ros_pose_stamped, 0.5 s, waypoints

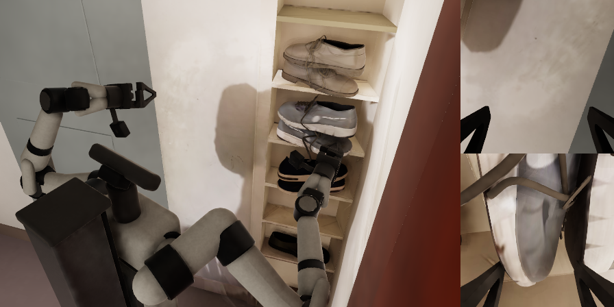R 629 -220 30, 98 17 8, -6 -9 99, 65. L 320 256 199, 93 1 -36, -13 94 -31, 89. Base. Camera -315 -543 736, 64 48 -60, 60 -80 0
right_pose: {position: {x: 0.6295, y: -0.2197, z: 0.0298}, orientation: {x: 0.458, y: 0.502, z: 0.578, w: 0.452}}
right_gripper: {position: 0.0650}
left_pose: {position: {x: 0.3202, y: 0.2563, z: 0.1986}, orientation: {x: -0.144, y: 0.812, z: -0.091, w: 0.559}}
left_gripper: {position: 0.0892}
base: {forward: 0.0000, left: 0.0000, turn_left: 0.000}

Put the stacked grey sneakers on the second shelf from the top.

right_pose: {position: {x: 0.5862, y: -0.2021, z: 0.1017}, orientation: {x: 0.412, y: 0.563, z: 0.589, w: 0.409}}
right_gripper: {position: 0.0665}
left_pose: {position: {x: 0.3202, y: 0.2562, z: 0.1988}, orientation: {x: -0.143, y: 0.812, z: -0.091, w: 0.558}}
